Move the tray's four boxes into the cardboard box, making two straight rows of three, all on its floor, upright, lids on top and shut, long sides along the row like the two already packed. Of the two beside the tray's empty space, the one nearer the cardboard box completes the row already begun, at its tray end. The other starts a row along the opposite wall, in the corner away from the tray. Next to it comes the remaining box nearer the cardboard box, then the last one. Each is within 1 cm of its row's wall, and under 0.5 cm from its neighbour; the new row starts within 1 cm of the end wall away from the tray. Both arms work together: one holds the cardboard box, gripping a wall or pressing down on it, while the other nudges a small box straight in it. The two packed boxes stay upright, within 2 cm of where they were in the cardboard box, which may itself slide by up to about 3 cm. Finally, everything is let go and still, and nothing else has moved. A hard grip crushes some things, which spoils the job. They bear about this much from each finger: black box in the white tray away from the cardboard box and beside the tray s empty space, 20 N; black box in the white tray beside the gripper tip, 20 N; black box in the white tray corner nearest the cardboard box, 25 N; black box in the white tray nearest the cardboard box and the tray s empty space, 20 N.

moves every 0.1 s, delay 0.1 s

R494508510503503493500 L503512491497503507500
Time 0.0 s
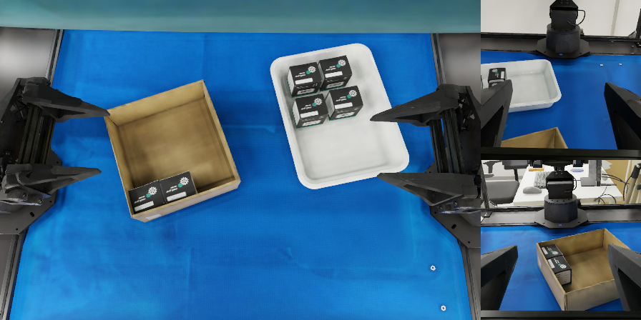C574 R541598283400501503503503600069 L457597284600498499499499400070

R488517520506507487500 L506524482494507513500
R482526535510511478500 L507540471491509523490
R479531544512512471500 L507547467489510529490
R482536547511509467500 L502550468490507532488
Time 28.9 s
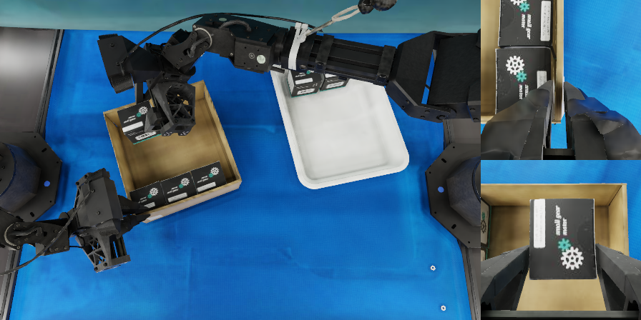C574 R456640310441577476465502594047 L457653270562575523533502406007

R500497500
R500497499
R500497499
R500497499
R500497499
R500497499
hold
R500498499
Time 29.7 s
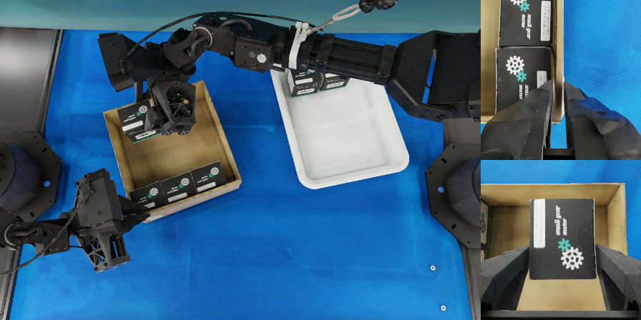C574 R456639311441577477465502594047 L457653270562575523533502406007

hold
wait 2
R499511500
R498520501501499499500
R497535501
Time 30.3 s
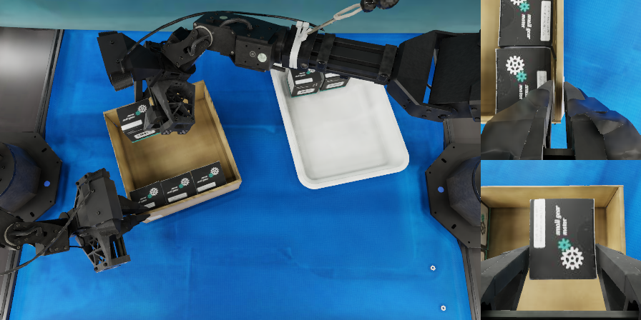C574 R455639311440576477465501594047 L457653270562575523533502406007

R497552499
R497562498499500496500
R497562497499500496500
R498551496499499496500
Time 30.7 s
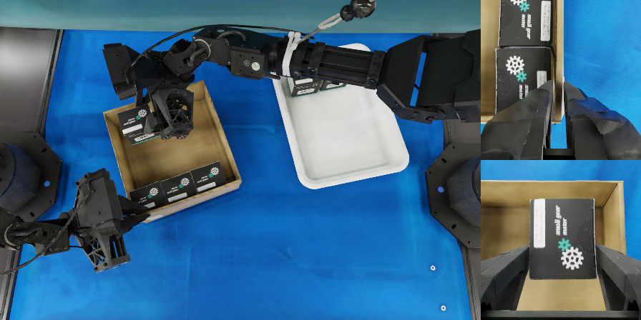C574 R453647312438576478466499594047 L457653270562575523533502406007

R500543496499499496500
R501533495499499497500
R501526495499499497500
R502523495499499497500
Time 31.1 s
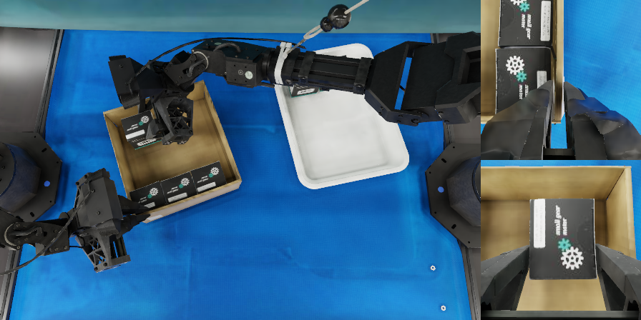C574 R452654312438576478466500594047 L457653270562575523533502406007

R503523495499499496500
R503521493503497495514
R503519492507495494510
R497509490520487496518
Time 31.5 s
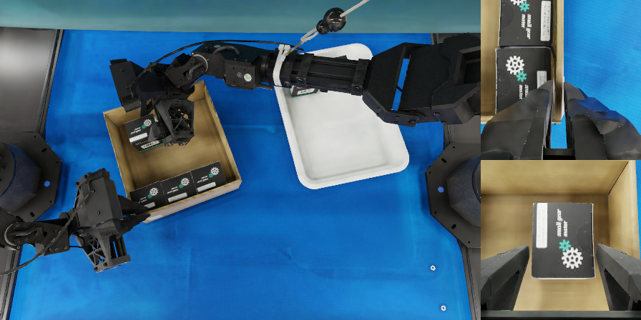C574 R453657312440578479465498594054 L457653270562575523533502406007

R491502490531480498512
R489499485538475497507
R490500480542474495500
R492503483534479496500
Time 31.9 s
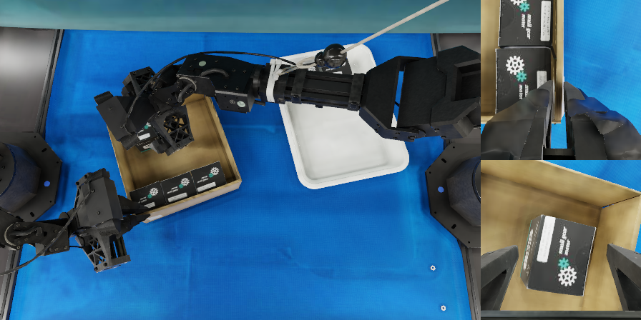C574 R450654310445583496445467577068 L457653270562575523533502406007

R494507488524484497500
R497509496513492498500
R499510503506497499500
R500510502
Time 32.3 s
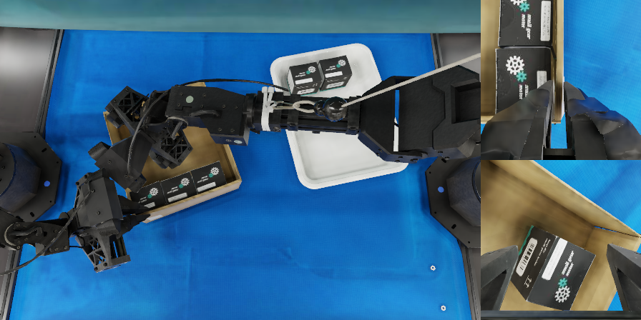C574 R448653306446584509433451555068 L457653270562575523533502406007

R501510500
R501512500
R502512500
R502511499
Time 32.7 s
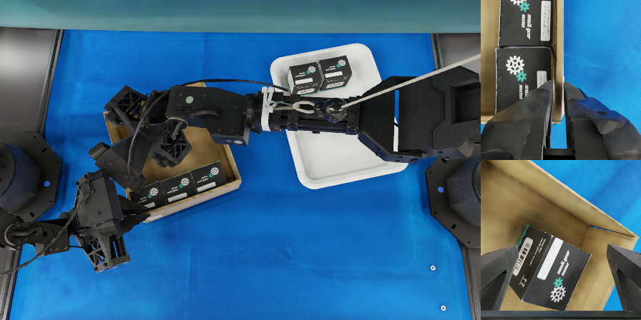C574 R448653307445583510433450555068 L457653270562575523533502406007

R502507499
R501505499
R500503500
hold
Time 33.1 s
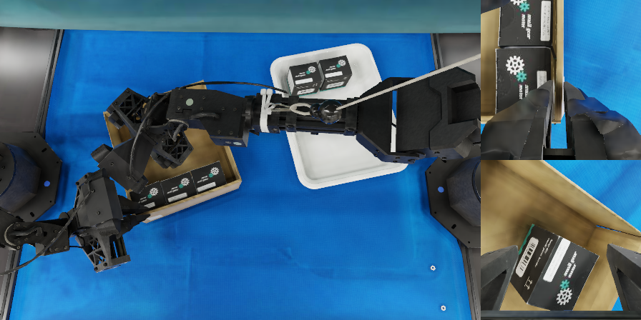C574 R448655307446584510432450554068 L457653270562575523533502406007

hold
hold
hold
R500499511499500501500
R499497522498499503500
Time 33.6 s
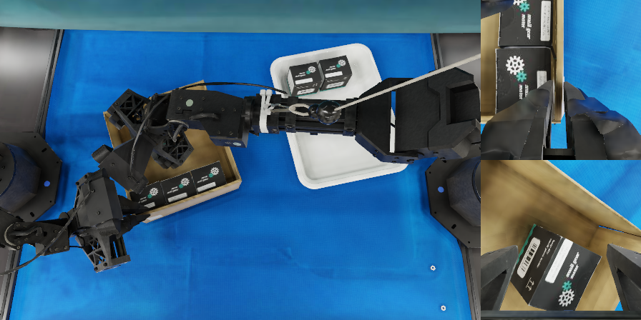C574 R448656307447584510432450554068 L457653270562575523533502406007

R495496525497498507500
R492496527496499510500
R491496522495498513500
R491498517494497513500
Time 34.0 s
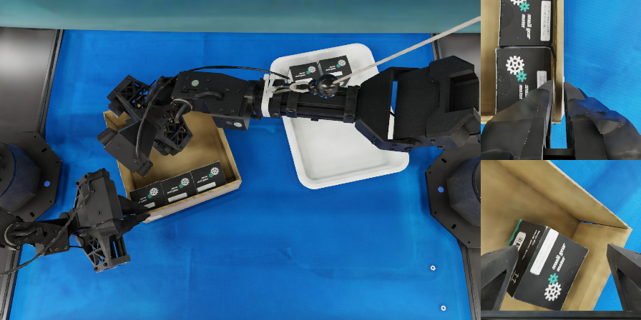C574 R446655312439579505434446552068 L457653270562575523533502406007

R493497514494498512500
R495497514494499511500
R498498510496500507500
R500498510497502503500
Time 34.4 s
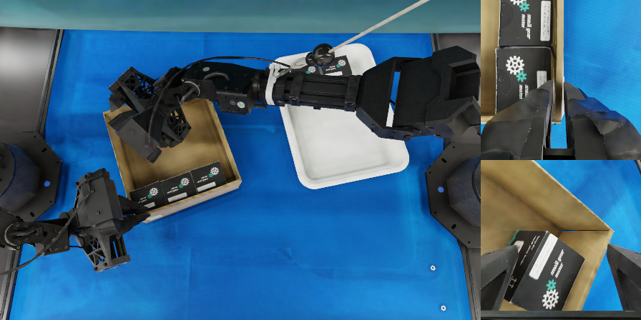C574 R443655315429570497438440552068 L457653270562575523533502406007

R502498510498503501500
R502498510
R502497510
R502498510
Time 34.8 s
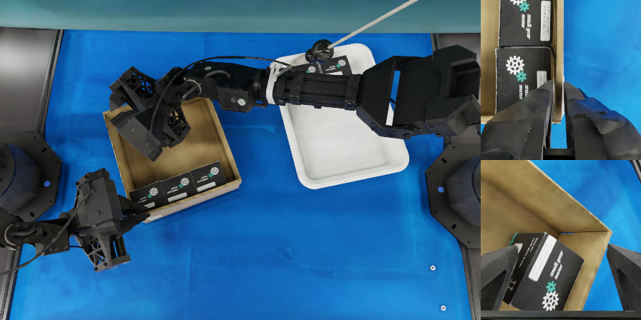C574 R443655315428569496439440553069 L457653270562575523533502406007

R501497509
R501497508
R501497508
R501498507
R501498507
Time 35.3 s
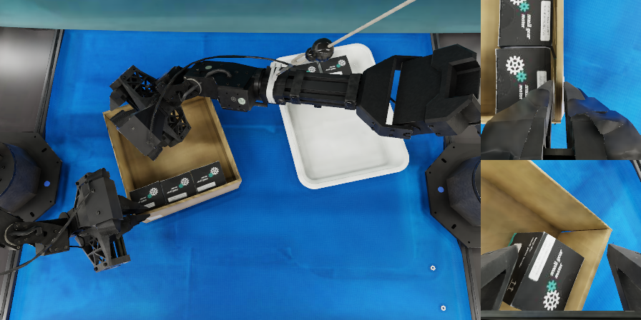C574 R443655315428569496440441553069 L457653270562575523533502406007

R501498506
R501498506
R501498506
R501498505
R503499496503503494500
R506500486506505488500
R506496477508503486500
R503492469508500488500
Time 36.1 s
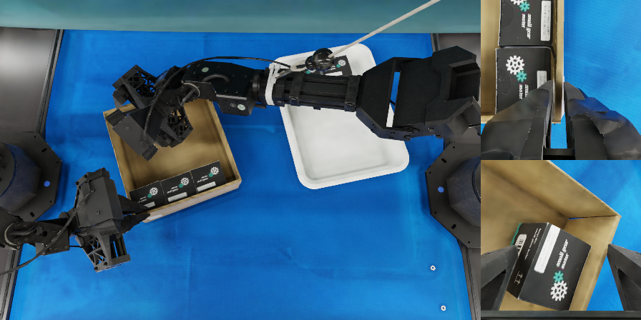C574 R446656317435576502439446558069 L457653270562575523533502406007

R503480470505497493500
R504471471502495498500
R514459477498498501500
R524452481494500502500
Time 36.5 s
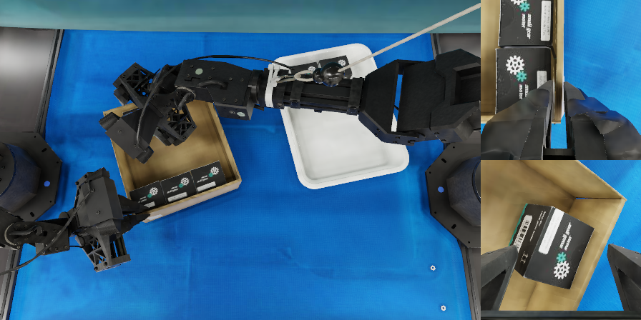C574 R450652317442581508436449557069 L457653270562575523533502406007

R544466493485507503500
R559482503479512503500
R566493509475516503500
R568496509474517503500
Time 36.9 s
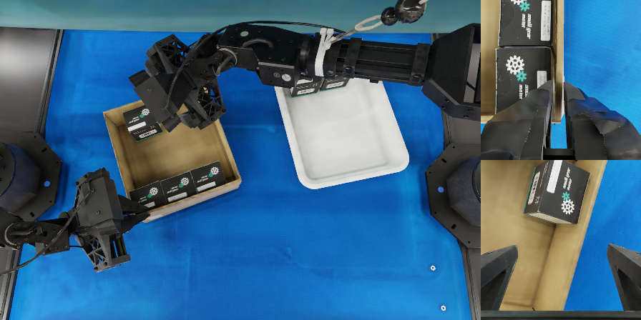C574 R467643323441581502447459574069 L457653270562575523533502406007

R567497506473516503500
R566499505473515504500
R566501505475514503500
R565503504476513503500
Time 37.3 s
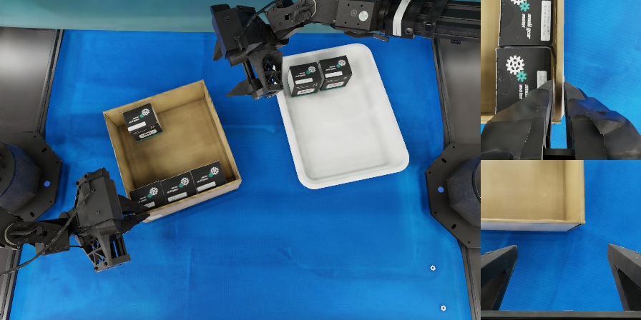C574 R493642334437577494470483594069 L457653270562575523533502406007

R560506501483507502500
R557510499489502501500
R553512496494497501500
R550513495496495500500
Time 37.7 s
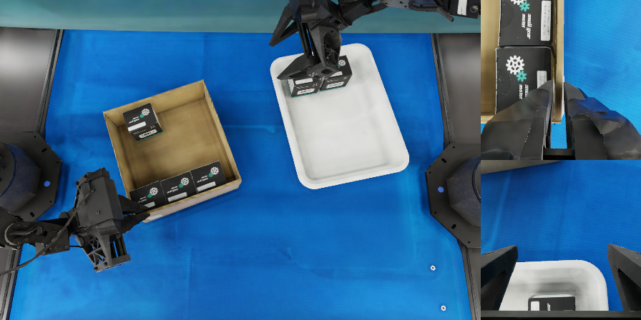C574 R518643342433574491484498599069 L457653270562575523533502406007

R536511491497495500500
R522509488497495500500
R505507484497494500500
R495505482497494500500
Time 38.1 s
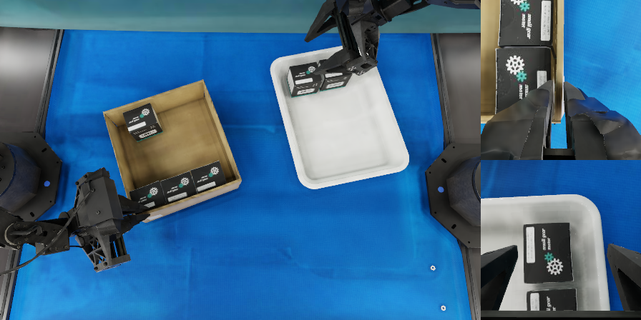C574 R534646346433574491485499599069 L457653270562575523533502406007

R491504482498494500500
R490504481498494500500
R490505482498494500500
R490505482498494500500
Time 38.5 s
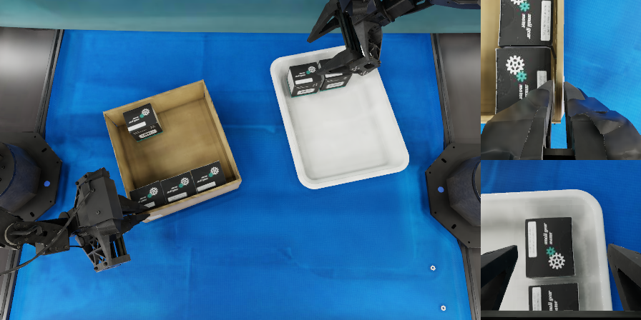C574 R534646346433574490485500599069 L457653270562575523533502406007

R491505484498494500500
R493503488498496500500
R497504494
R499504497
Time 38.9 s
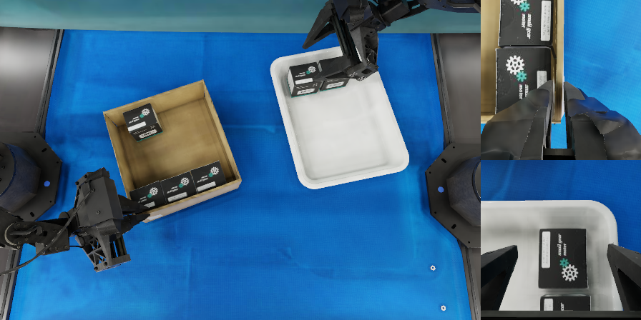C574 R532646342433573487481500598069 L457653270562575523533502406007

R499503499
R499502499
hold
hold
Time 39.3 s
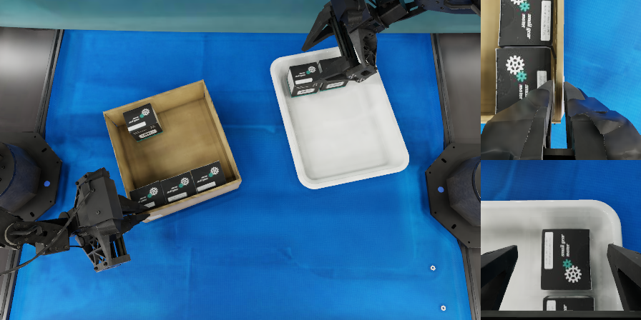C574 R532647342434573486480501598069 L457653270562575523533502406007

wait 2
R499510500501500498494
R498520500501501496494
R498528501501501495500
R498529502501500495500
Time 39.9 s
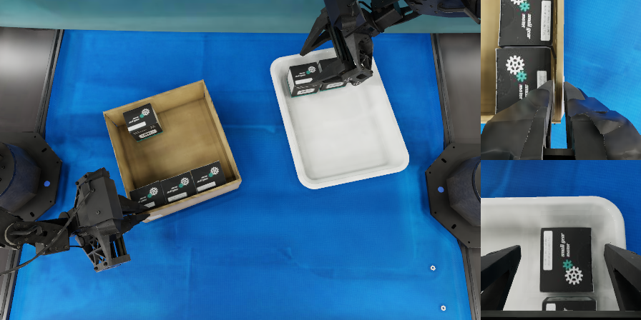C574 R531651341436575486481502598064 L457653270562575523533502406007

R498525502502500495500
R498521502502500496500
R499512502
R500505502
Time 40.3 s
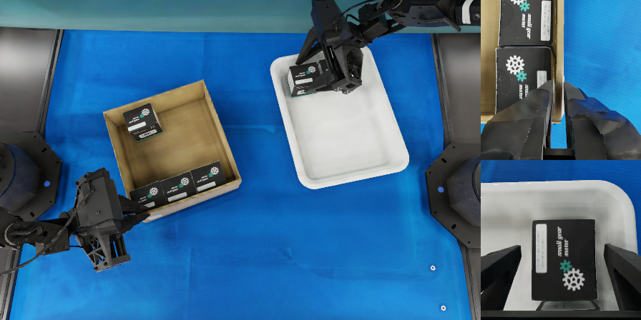C574 R531659342440579487482502598064 L457653270562575523533502406007

R500501502501499500489
R500499503501499500489
R500499503501500500493
R500499503
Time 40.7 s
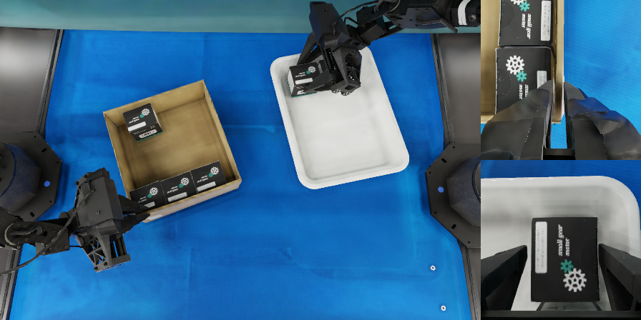C574 R531660342440579487481502598054 L457653270562575523533502406007

R500498503
R500498503
R499498502
hold
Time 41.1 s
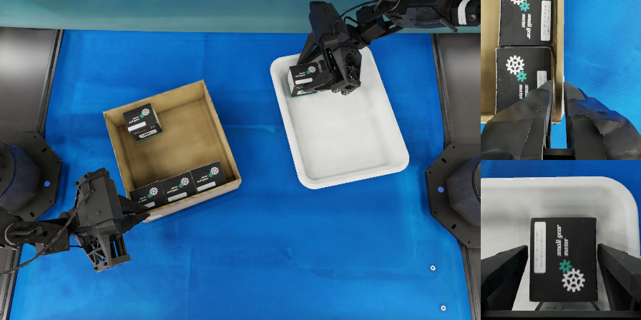C574 R531660342440579487481501598053 L457653270562575523533502406007

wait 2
R500499501500500501495
R500500501500500500495
R500500500500500500491
R501500501500500500491
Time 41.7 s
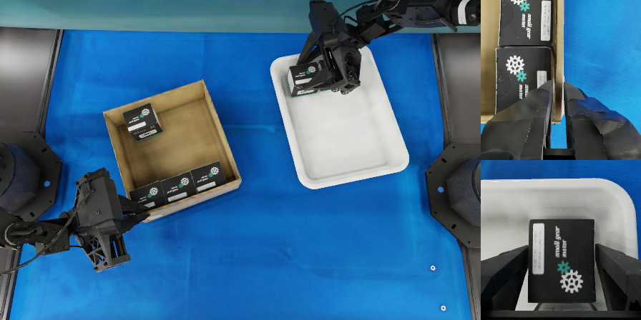C574 R530660342440579488481501598048 L457653270562575523533502406007

R498487502500500500491
R496475503500500500495
R493452506500500501495
R490432507501500501495
